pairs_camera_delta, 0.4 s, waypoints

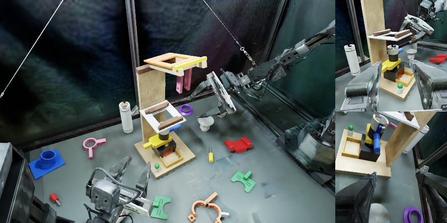R 93 -14 766, -89 46 4, -43 -86 27, 60. L -72 129 575, 38 -73 57, 92 26 -28, 45. Camera 633, 1 -74 -67

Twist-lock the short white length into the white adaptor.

R: position x=+137 y=-68 z=+77 rotation rx=-23.5 ry=-3.2 rz=+1.7 grip=+1 | L: position x=+0 y=+0 z=+0 grip=-1
